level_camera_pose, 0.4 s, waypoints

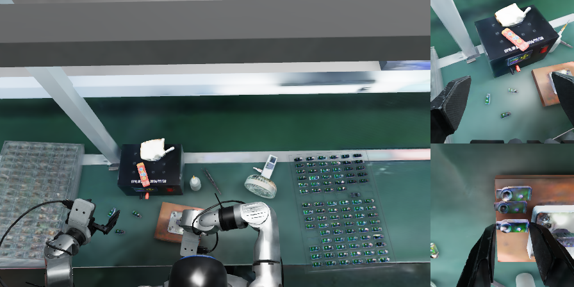R -74 1076 164, 0 100 -1, -98 0 18, 32. L -317 882 195, 29 58 76, 93 1 -37, 82. Camera 1119, -1 92 40, 100 1 0
R481769291500600499402500518032 L421721299529558576593501463082

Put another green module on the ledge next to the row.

R481771290500600499402500518028 L421720299
